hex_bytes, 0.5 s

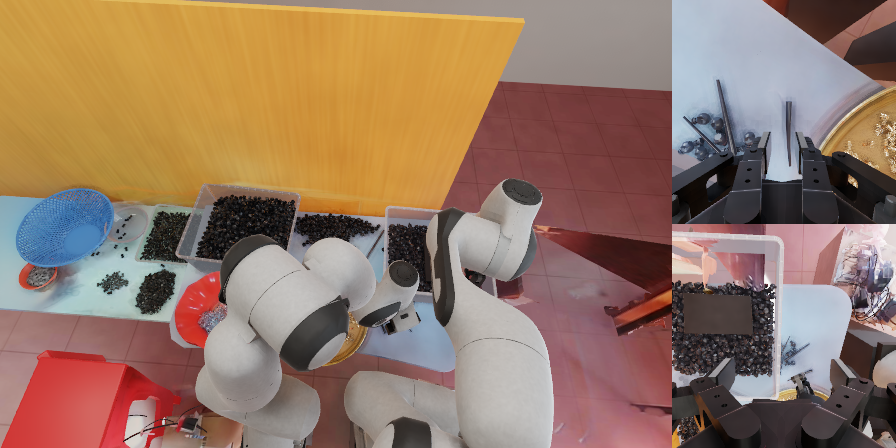R 328 859 390, -2 100 0, -7 0 -100, 85. L 162 1119 345, 0 100 -1, -93 -1 -36, 22. Camera 1178, 1 86 52, 100 -1 0

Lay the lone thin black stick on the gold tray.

8058047F98008008000017F98057F88037F4800BCA
